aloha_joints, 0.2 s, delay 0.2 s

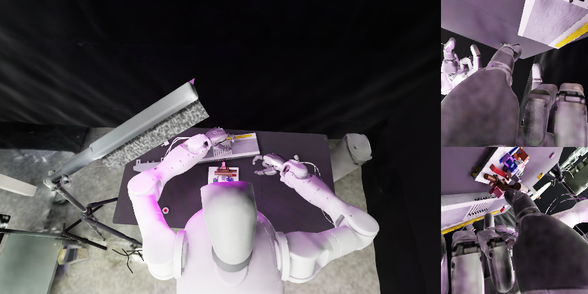R joints 56 -67 16 103 -81 3 4, 409 -141 126, -10 64 -76, -99 -13 3, 36, tips -47 -73 199, -45 -119 200, -26 -79 97, -5 -80 91, 14 -85 82. L joints 75 -30 1 70 -93 -4 9, 535 -15 135, -4 -56 -83, 91 -36 20, 31, tips -43 82 193, -43 122 194, -22 83 95, -3 85 90, 15 90 78. Camera 7 29 1301, 40 1 -91, 1 -100 -1
[1.313, -0.528, 0.022, 1.221, -1.627, -0.071, 0.165, 0.32, -0.043, 0.082, 0.193, -0.043, 0.122, 0.194, -0.022, 0.083, 0.095, -0.003, 0.085, 0.090, 0.015, 0.090, 0.078, 0.974, -1.174, 0.275, 1.789, -1.406, 0.046, 0.072, 0.38, -0.047, -0.073, 0.199, -0.045, -0.119, 0.200, -0.026, -0.079, 0.097, -0.005, -0.080, 0.091, 0.014, -0.085, 0.082]

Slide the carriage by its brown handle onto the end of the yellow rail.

[1.139, -0.558, 0.238, 1.133, -1.472, 0.013, 0.138, 0.34, -0.044, 0.082, 0.193, -0.042, 0.122, 0.194, -0.022, 0.083, 0.095, -0.003, 0.085, 0.090, 0.015, 0.090, 0.078, 0.974, -1.174, 0.275, 1.789, -1.406, 0.046, 0.072, 0.40, -0.046, -0.074, 0.199, -0.045, -0.119, 0.199, -0.026, -0.079, 0.097, -0.005, -0.080, 0.091, 0.014, -0.085, 0.082]
